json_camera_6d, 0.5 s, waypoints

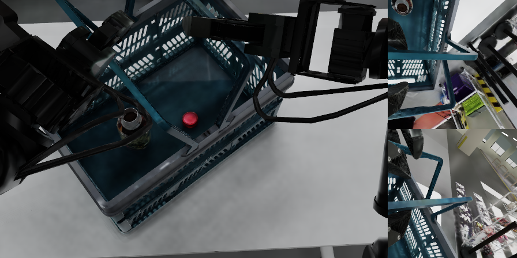R -1 -164 707, -79 -24 57, 61 -16 78, 51. L -121 -136 699, 17 -40 90, 60 -69 -42, 50. Camera 976, 0 -39 -92
{"right": {"position": [-0.001, -0.164, 0.707], "rotation": [0.099, -0.957, -0.271, 0.607, -0.158, 0.779], "gripper": 0.051}, "left": {"position": [-0.121, -0.136, 0.699], "rotation": [-0.784, -0.608, -0.122, 0.596, -0.685, -0.418], "gripper": 0.050}}

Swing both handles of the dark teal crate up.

{"right": {"position": [-0.018, -0.138, 0.684], "rotation": [0.108, -0.958, -0.267, 0.587, -0.155, 0.795], "gripper": 0.050}, "left": {"position": [-0.094, -0.156, 0.688], "rotation": [-0.790, -0.601, -0.124, 0.588, -0.683, -0.434], "gripper": 0.050}}
